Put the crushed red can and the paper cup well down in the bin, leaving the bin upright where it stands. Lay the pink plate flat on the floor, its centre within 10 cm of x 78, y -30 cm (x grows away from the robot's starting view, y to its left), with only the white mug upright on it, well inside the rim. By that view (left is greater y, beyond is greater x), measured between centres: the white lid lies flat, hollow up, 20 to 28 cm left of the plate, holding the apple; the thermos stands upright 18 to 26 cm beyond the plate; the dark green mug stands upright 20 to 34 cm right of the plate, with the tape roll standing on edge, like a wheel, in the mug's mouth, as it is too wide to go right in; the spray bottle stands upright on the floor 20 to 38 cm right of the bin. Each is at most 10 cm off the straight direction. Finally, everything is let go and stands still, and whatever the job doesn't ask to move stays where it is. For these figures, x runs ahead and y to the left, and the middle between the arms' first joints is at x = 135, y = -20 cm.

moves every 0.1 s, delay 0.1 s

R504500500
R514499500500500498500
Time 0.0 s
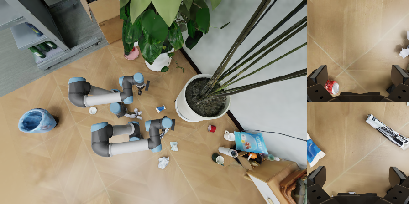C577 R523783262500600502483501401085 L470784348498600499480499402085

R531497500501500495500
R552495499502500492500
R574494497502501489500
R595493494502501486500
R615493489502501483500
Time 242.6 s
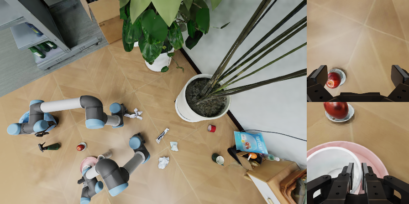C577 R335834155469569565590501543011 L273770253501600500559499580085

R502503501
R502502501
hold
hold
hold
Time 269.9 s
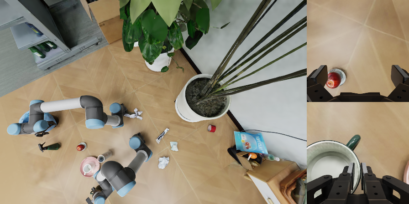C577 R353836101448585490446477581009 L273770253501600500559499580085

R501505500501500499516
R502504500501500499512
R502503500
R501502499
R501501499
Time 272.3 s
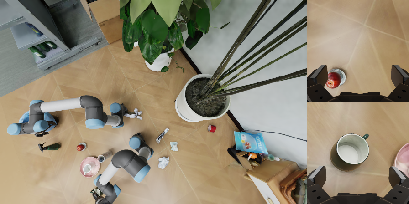C577 R373807100449585487441477577085 L273770253501600500559499580085

R501497500
R500497501
R500498501
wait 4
R503500497500498499500
R511501488501495499500
R525502474502488498500
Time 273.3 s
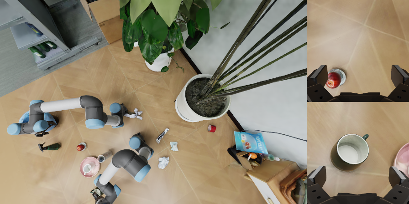C577 R374807100449585486441477577085 L273770253501600500559499580085

R544504456504481496500
R565506439505472495500
R590509423507463494500
R616511412508455493500
R597509430506463494500
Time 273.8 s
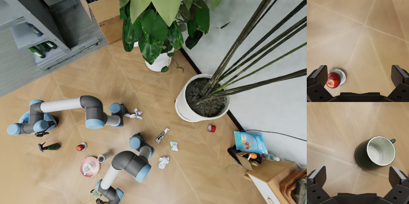C577 R391808084458588478422476558085 L273770253501600500559499580085

R618510427507458494500
R589508449505469495500
R619510443506461495500
R593508458505470496500
R631510453506459495500
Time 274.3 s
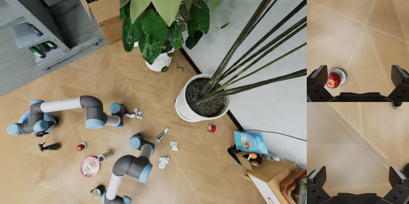C577 R423810065473591470405479522085 L273770253501600500559499580085

R603509465505468496500
R645511464506456495500
R614509475505466496500
R657511478506454495500
R624509486505465496500
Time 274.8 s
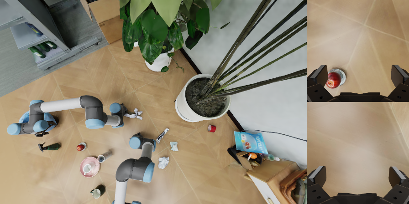C577 R459813054489594467403483483085 L273770253501600500559499580085

R667511495506453495500
R631509500505463497500
R674512515506452496500
R635510515505462497500
R601508514504472497500
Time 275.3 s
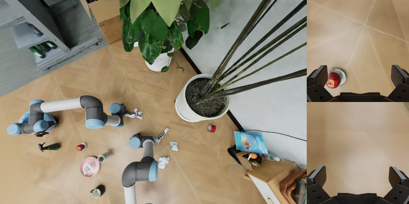C577 R504815053507596472420489442085 L273770253501600500559499580085

R637509532504462496500
R607508527503470497500
R660510554505455495500
R628509546504464496500
R597507538503473497500
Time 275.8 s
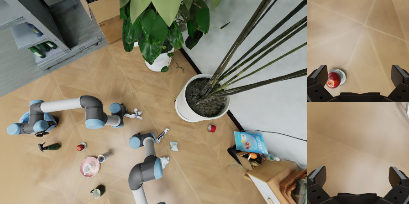C577 R542817062520596480446494416085 L273770253501600500559499580085

R629509564504462496500
R601508553503470496500
R646510590505456495500
R616508575504465495500
R587507559503473497500
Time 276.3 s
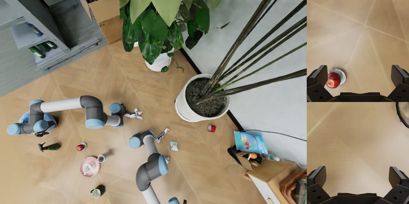C577 R578819080529595492479498402085 L273770253501600500559499580085

R612508591504464495500
R586507573503472496500
R620509618505458494500
R594508597504467495500
R570507575503475497500
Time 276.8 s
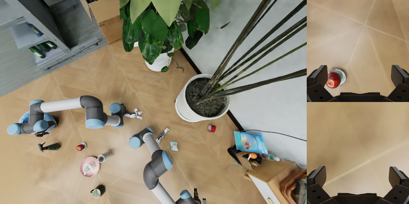C577 R608820106534594506514502401085 L273770253501600500559499580085

R587508609504467495500
R566506586504474496500
R589508632505462494500
R569507607504470495500
R580508644505461494500
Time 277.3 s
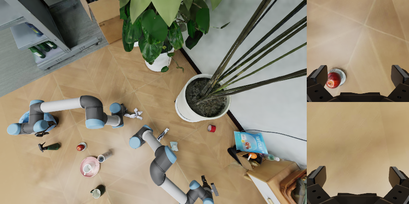C577 R629821132534592519541504409085 L273770253501600500559499580085

R559507613504470495500
R564507644506464494500
R546506612505473495500
R548507638506467494500
R534506606505475496500
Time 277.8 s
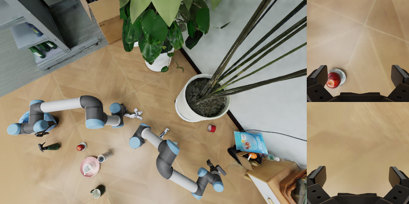C577 R650823173530588536572504430085 L273770253501600500559499580085

R534506628505470495500
R530507641506468494500
R523506615505475495500
R519506619505474495500
R513506611505476496500
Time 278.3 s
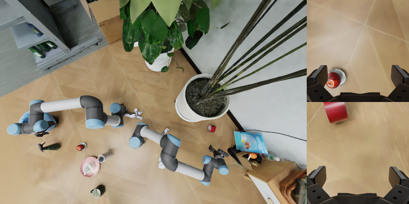C577 R660824210523585548589502455085 L273770253501600500559499580085

R509505600505479496500
R506505580504483497500
R503504554503489498500
R502504532502493499500
R501504517501496500500
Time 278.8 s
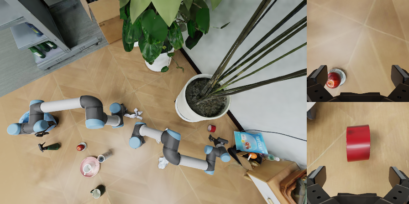C577 R662824234517582554596500471085 L273770253501600500559499580085

R501503509
R501503505
R501503503
R500503502
R500504502
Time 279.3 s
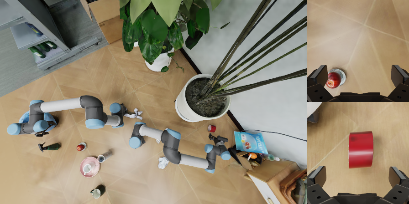C577 R662824236516582555596500473085 L273770253501600500559499580085

R500503501
R500503501
R500503501
R500502501
R500502501
R500502501
R500502501
R500502501
R500502501
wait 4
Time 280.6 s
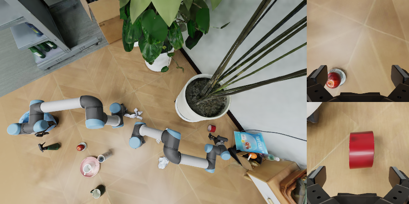C577 R662825237515582555596500473085 L273770253501600500559499580085

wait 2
R502504503500501500487
R504509507500501500487
R506513510500501500487
R507516512
R508518513500501500495
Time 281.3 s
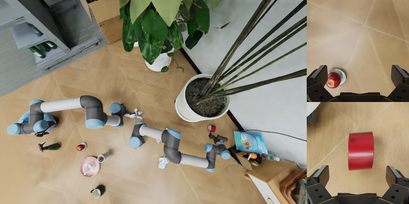C577 R663827238515582555596500473074 L273770253501600500559499580085

R508518513
R507516512
R506515511
R505514510
R504513510
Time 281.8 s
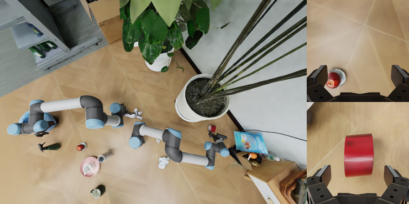C577 R665832242516582555596501472072 L273770253501600500559499580085

R504513509
R503512508
R503511507
R503510506
R502509506
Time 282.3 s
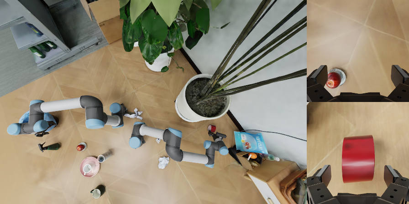C577 R666836245516582555596500472072 L273770253501600500559499580085

R502508505
R502507505
R502507504
R502506504
R501506503
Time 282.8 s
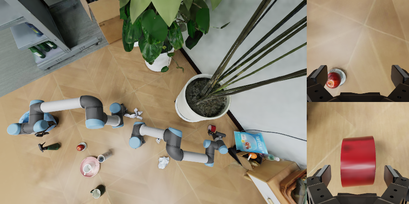C577 R666838246516582555596500472072 L273770253501600500559499580085

R501505503
R501505502
R501505502
R501505502
R501504502
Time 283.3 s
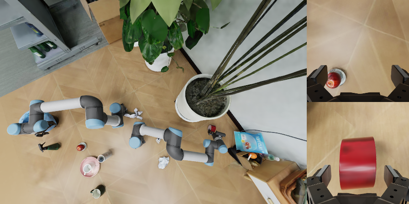C577 R667839247516582555596500472072 L273770253501600500559499580085

R501504502
R501504502
R501504502
R501504502
R501504502
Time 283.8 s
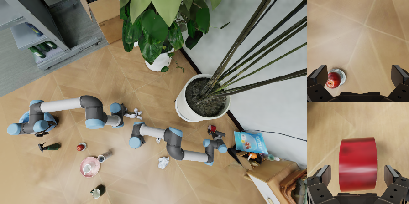C577 R667840248516582555596500472072 L273770253501600500559499580085

R501504501
R501503501
R501502500
hold
hold
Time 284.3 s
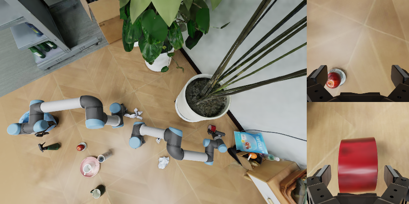C577 R667841248516582555596500472072 L273770253501600500559499580085

hold
R500500500500501500460
R500500500500501500460
R500500500500501500460
hold
R499500500500500500460
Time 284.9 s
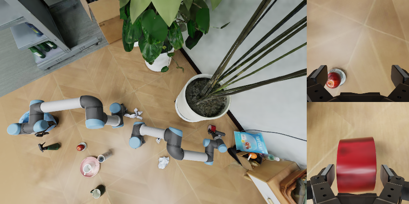C577 R667841248516582555596500471048 L273770253501600500559499580085

R498500500500500500460
R498500501500500500460
R498500501500500500460
R498500501500500500460
hold
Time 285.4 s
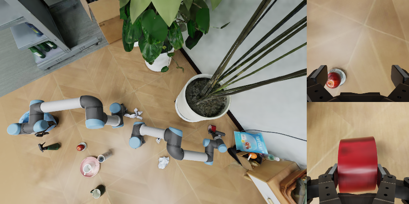C577 R668842248517582555596500471047 L273770253501600500559499580085

R498500500
R498500500
R498500500
R497499500
R496498499
R492494496
R489490493500501501490
R481481486500502501490
R475472480500503500490
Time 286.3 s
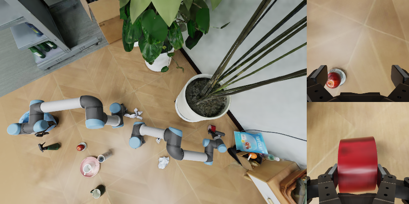C577 R666841247516582555596500471047 L273770253501600500559499580085

R465460472500505500490
R457451465500506500490
R451444460500507500490
R447440457500507499490
R458453466500506499490
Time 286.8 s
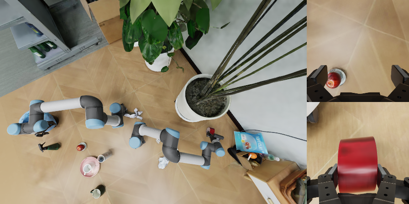C577 R656830240519582554594501466047 L273770253501600500559499580085

R456452466500506499490
R455451465500506500490
R451446462500506500490
R447442459500507500490
R458454468500505500490
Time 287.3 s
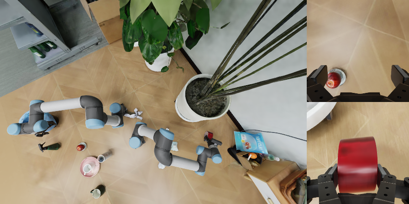C577 R641814228523582552592500460047 L273770253501600500559499580085

R456453467500506500490
R455452466500506500490
R464462473500505500490
R473472480500503500490
R483483488
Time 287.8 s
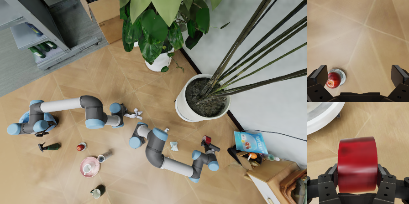C577 R630801219525582551589500455047 L273770253501600500559499580085

R490490493
R494494496
R496496498
R497497499
R497497499
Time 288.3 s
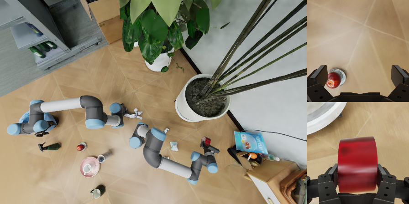C577 R627799217526582551589501454047 L273770253501600500559499580085

R497497499
R497497499
R498497499
R498497499
R498497499
R498498499
R498498499
R498499499
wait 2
R497498495500502500490
R491495480500505500490
R481491458500511500490
R468487433500518500490
R451483408499526500490
R433481388499533500490
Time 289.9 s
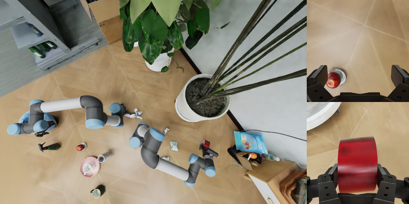C577 R622797206531582548584501445047 L273770253501600500559499580085

R443485408499528500490
R427485400499532500490
R411487395499537500490
R425490417500530500490
R407492411500537500490
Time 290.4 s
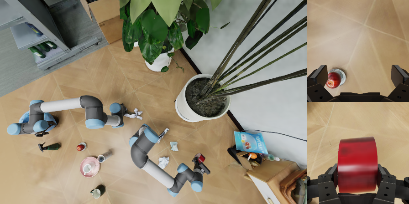C577 R600792174545583534560500420047 L273770253501600500559499580085

R390496411500542501490
R409498430500534501490
R393503430500540501490
R381508435499544500490
R404508451499536500490
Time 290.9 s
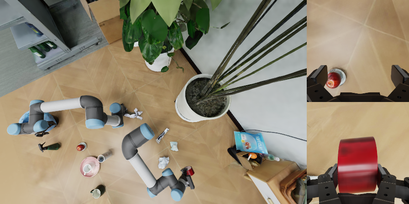C577 R570791151554583515526501403047 L273770253501600500559499580085

R392514454499541500490
R387520462500544500490
R378527467500549499490
R404523477500539499490
R405528483500540499490
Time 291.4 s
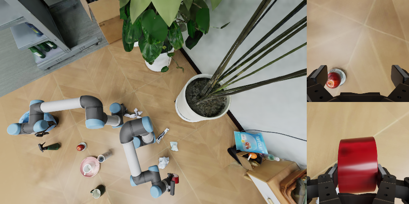C577 R540796139555583492485500401046 L273770253501600500559499580085

R411532489499539499490
R412536493499540499490
R417537496499539499490
R427536499499535499490
R441531501500529499490
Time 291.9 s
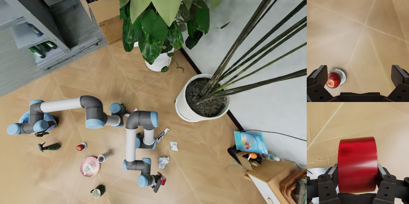C577 R510806136547582468443500418046 L273770253501600500559499580085

R458524502500522499490
R473516501500514499490
R485509501500508500490
R492505500500504500490
R497502500
